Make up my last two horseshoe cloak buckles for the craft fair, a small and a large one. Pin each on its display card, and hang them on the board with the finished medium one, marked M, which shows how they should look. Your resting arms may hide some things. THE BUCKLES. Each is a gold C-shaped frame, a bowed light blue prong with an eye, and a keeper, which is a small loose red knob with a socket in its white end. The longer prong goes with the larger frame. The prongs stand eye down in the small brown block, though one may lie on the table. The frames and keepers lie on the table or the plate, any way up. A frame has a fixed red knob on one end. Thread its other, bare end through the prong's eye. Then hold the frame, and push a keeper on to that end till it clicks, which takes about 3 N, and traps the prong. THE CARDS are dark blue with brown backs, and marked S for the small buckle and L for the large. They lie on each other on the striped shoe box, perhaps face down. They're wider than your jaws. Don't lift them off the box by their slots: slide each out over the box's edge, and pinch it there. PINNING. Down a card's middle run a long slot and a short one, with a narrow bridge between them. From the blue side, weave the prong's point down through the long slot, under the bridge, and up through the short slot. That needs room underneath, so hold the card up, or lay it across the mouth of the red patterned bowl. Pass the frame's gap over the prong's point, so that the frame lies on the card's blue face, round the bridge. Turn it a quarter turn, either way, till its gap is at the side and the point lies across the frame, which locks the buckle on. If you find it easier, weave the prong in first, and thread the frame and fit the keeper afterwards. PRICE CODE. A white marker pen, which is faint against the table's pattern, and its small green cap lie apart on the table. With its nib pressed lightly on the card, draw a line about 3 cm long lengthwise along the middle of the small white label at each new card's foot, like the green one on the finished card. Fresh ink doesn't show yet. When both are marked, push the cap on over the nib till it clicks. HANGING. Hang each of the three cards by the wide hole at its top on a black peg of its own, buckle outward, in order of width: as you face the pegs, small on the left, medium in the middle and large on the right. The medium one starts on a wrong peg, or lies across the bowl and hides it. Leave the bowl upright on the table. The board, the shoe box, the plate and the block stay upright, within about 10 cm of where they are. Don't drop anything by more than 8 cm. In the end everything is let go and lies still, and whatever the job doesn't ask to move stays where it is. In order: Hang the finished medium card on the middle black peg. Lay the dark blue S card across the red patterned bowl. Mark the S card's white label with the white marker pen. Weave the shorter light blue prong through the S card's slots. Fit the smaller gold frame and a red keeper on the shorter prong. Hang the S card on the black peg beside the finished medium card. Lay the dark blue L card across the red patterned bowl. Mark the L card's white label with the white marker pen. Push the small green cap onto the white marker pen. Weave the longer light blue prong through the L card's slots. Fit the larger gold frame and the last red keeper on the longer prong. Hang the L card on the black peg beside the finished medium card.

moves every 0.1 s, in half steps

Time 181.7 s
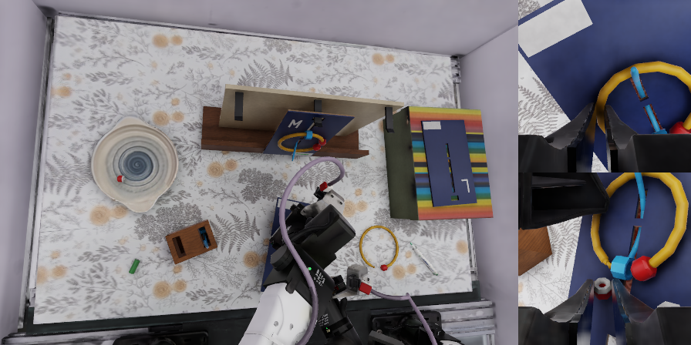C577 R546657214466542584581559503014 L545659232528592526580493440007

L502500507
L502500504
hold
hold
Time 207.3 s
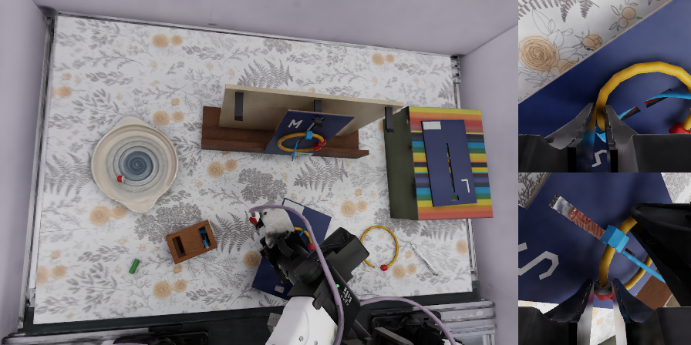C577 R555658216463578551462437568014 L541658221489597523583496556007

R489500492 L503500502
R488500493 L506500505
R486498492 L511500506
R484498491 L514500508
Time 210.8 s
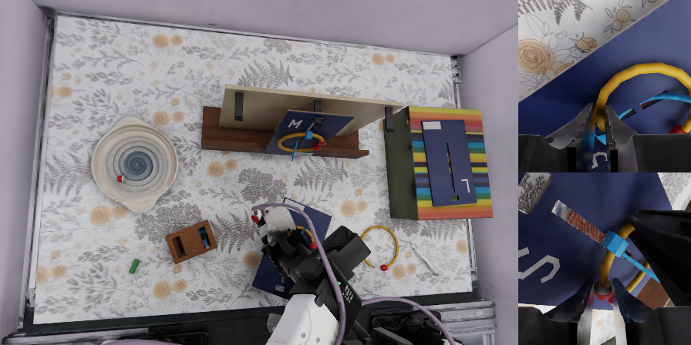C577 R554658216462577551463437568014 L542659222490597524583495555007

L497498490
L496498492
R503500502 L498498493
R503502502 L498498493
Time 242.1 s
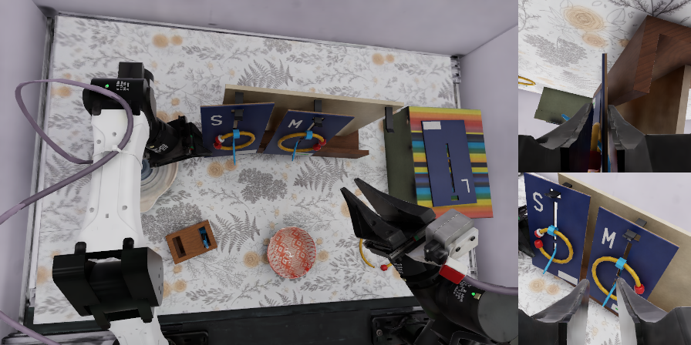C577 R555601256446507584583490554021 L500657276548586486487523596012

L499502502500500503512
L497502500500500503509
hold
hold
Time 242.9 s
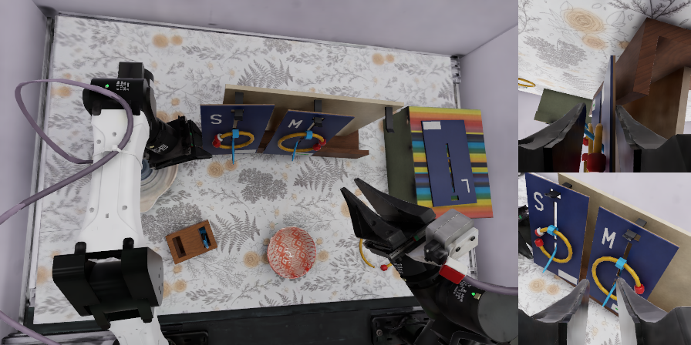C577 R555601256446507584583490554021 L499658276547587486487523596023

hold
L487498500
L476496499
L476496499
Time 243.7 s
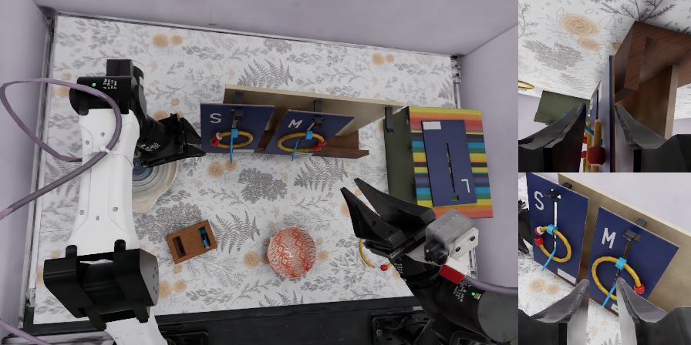C577 R555601256446507584583490554021 L495657277547588489487520597023

L479502492494500498500
L480504490494500498500
L476506489494500498500
L473504490494500498500
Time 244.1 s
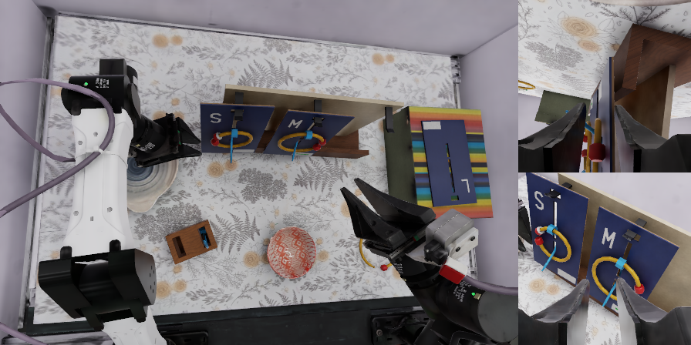C577 R555601256446507584583490554021 L493656277547588489487520597023

L477504491494500498500
L483506492494500498500
L490506493494500498500
L493506492494500498500
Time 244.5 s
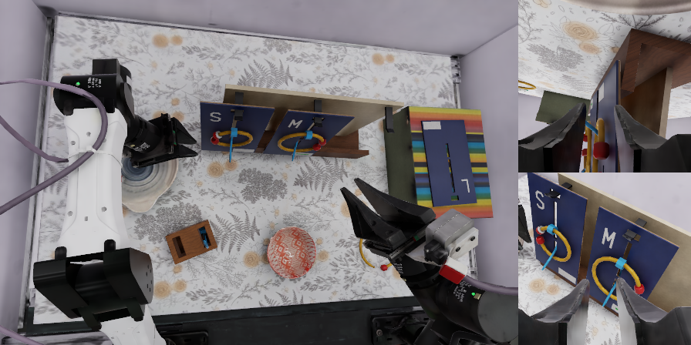C577 R555601256446507584583490554021 L492656277547588489487520597023

L493506492494500498500
L493506492494500498500
L495504494
L495502496
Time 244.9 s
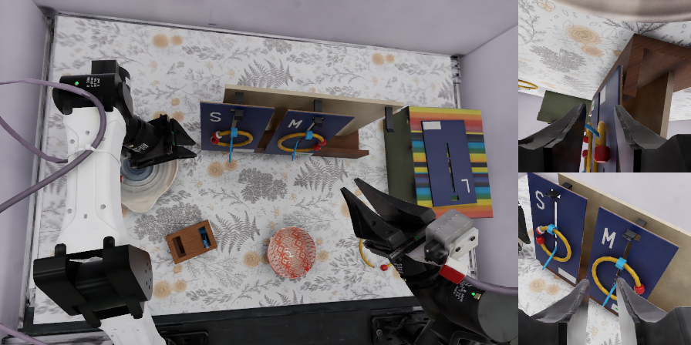C577 R555601256446507584583490554021 L491657276547587487487522597023

hold
hold
hold
hold
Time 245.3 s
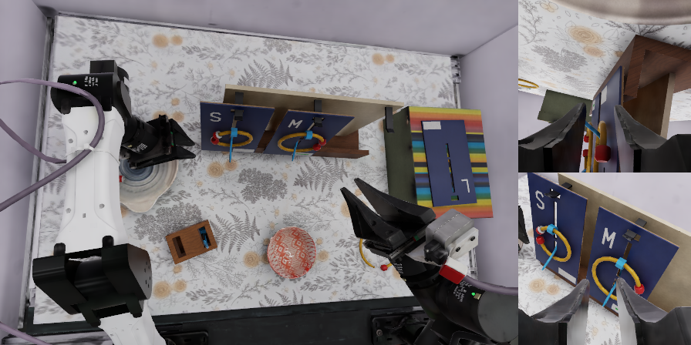C577 R555601256446507584583490554021 L491657276547587486487523596023

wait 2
R522504514492512504500 L497482478
R545510526482524507500 L491462456
R547510525482524507500 L489460454
R563512532476532509500 L485434456519508504500
R572520534473536510500 L486418462534518508500
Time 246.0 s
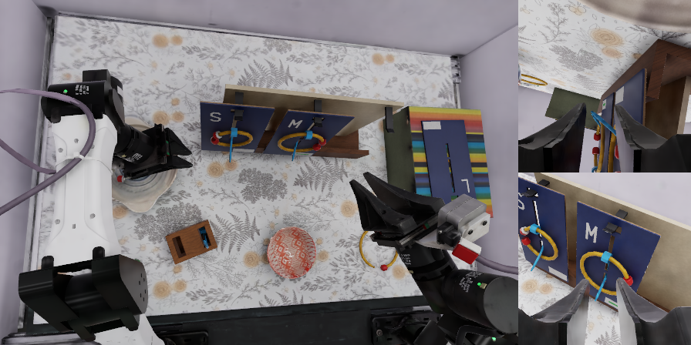C577 R560602259455512588589497546021 L489654269548586484488525596023

R584524538467542511505 L495418459542528511500
R591528538466546512505 L500422470550532513500
R592536533463548513508 L506436482552534514500
R591544532462548511505 L514450488552536514500
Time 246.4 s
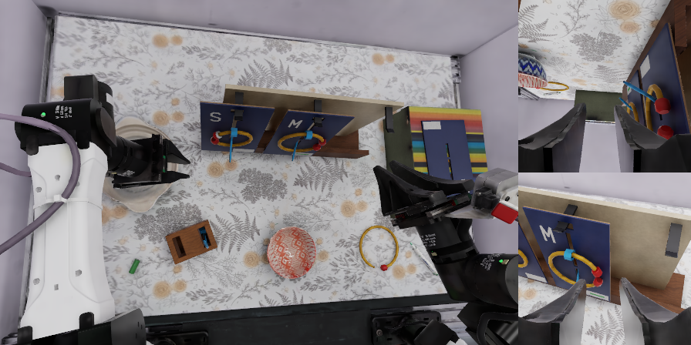C577 R573602265472521594596509527028 L488643264543590495500506600023

R590552529462550511507 L522458497552538514505
R590558529460550510505 L529460501552538514505
R591564525460550510507 L537460507555538513505
R592564523460550510505 L537458510556538512500
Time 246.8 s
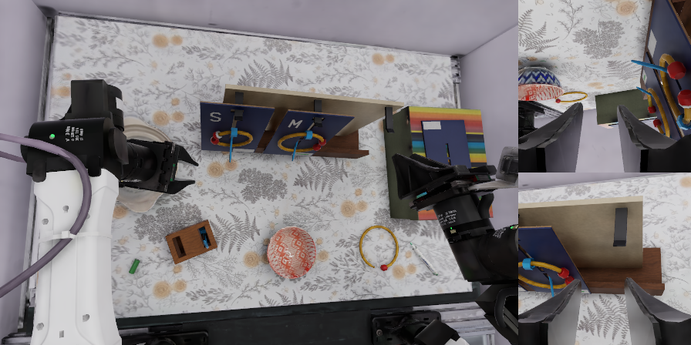C577 R585605270491534594598518503036 L493638262540592506517487598029

R593560519463552510507 L539458514558536513500
R594560515463552510505 L541458518558536513500
R592560511463552510507 L545460521558536513500
R594560507463552510505 L547460525559536511500
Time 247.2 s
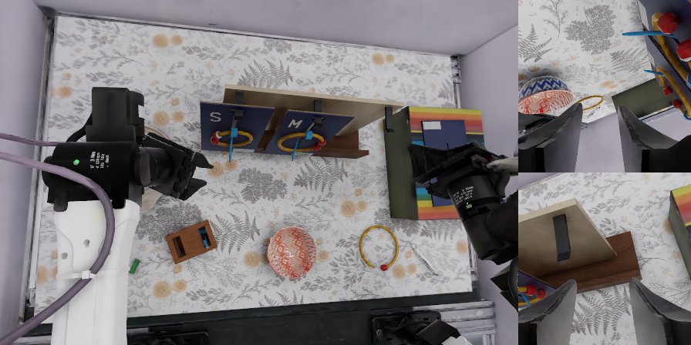C577 R597610273509547588594524477043 L499634262538591518534468589029

R595562503464554508507 L548460526559536511506
R594562500464554508505 L550458527559536511506
R594562495464554508507 L553456529560536510506
R595560493465554507505 L557454530560536510500
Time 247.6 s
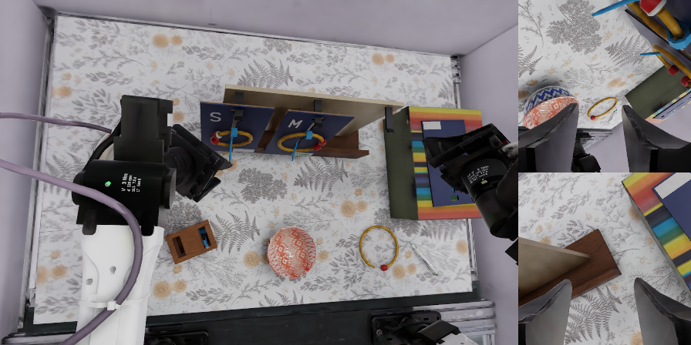C577 R610615276525559577584526453051 L507631263539587529550453573036

R594560490465554507507 L557454530561536508500
R594560485465554507505 L560452530561534508500
R593560482465556507500 L562452531564534508500
R593558479465556507500 L565448530565534506500
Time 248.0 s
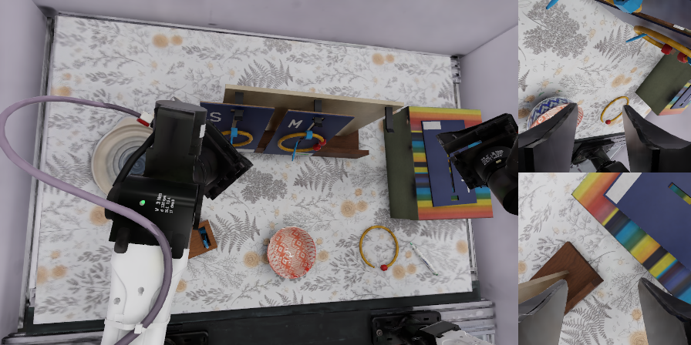C577 R622620277538569562568524431056 L515628265543582538562442553036

R592558476465556507500 L566446532565534506506
R591558471465556504500 L566444532566534504506
R591558465465556504500 L569442531566532504506
R587558463465554504500 L571442528568532503500
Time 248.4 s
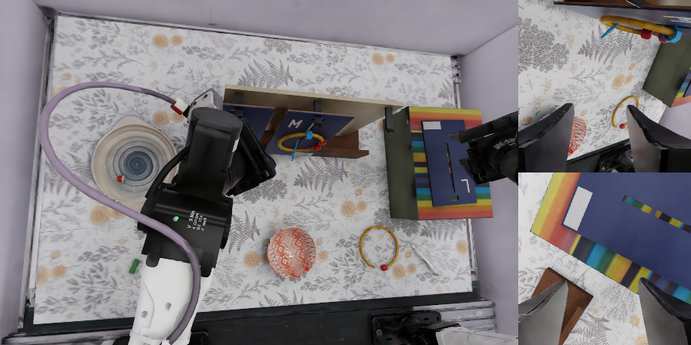C577 R633625278546578543547520414056 L525625266548574547571436529043

R587556460464554505500 L573440526569532504500
R587556457464556505500 L573438526570532502500
R583556455464556505500 L574436525572532501500
R579560451462554507500 L575434526572530501500
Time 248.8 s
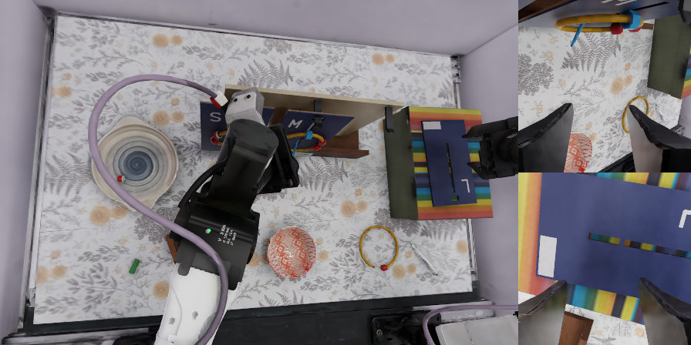C577 R646630277551583523522513403056 L536624267555565553575434503043

R553548452466538505500 L576432522573530499500
R531536455473524503500 L579430518573530499500
R509524457477512501500 L578430516574530498500
R502516464483506500500 L578428513574528498500
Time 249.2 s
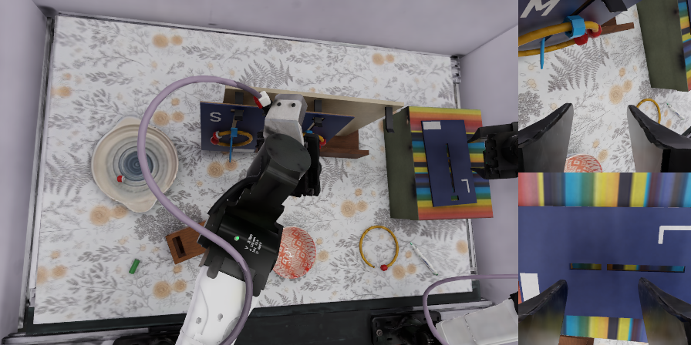C577 R652634275551585511509507401056 L547622267563554556575438476043

R501516471483504500500 L580428510575528496500
R502514474486502499500 L580428507574528495500
R502514477486502499500 L576430504572526494500
R502514484488502499500 L568432503568522493500
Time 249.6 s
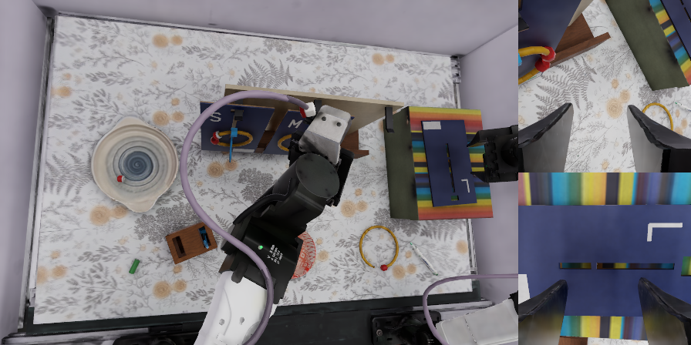C577 R651634272551586507508503400056 L558619266571542557570448451043

R501512488491500498500 L559440504560518492500
R502508494 L541446505546512492500
L535450506542510491500
R503498500 L532458504536508492500
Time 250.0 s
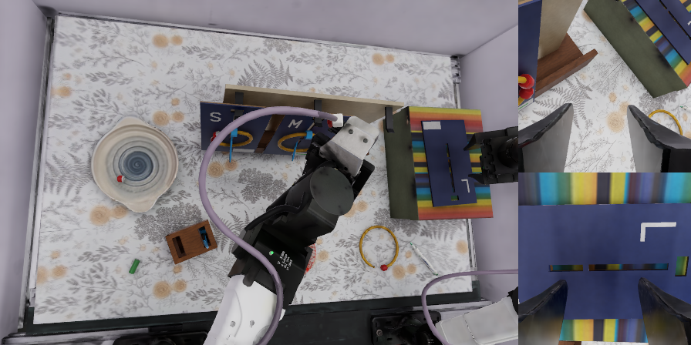C577 R651636271551586504508500400056 L563616266575533558566456439043

L533464499533508492500
R503498500 L534468498532508491500
R503498500 L531470498529508491500
L529472501529506491500
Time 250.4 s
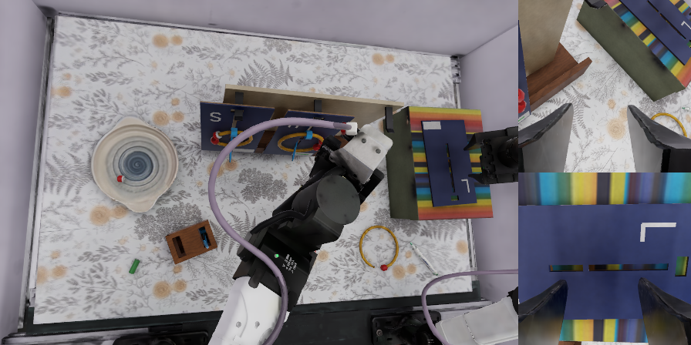C577 R651636271551586504508500400056 L566615265577528557563461433043

L530472500529508491500
L526472499524506491500
L522474501522504491500
L516474502517502490500
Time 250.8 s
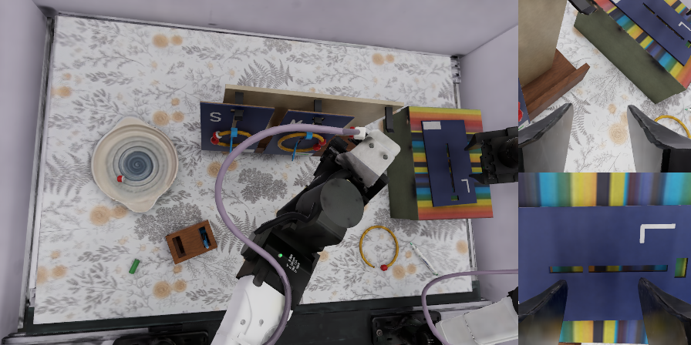C577 R652636271551586504508500400056 L568614264579526556562465430043

L514476501516502492500
L513476500514502491500
L513478500514502491500
L512478501514502491500
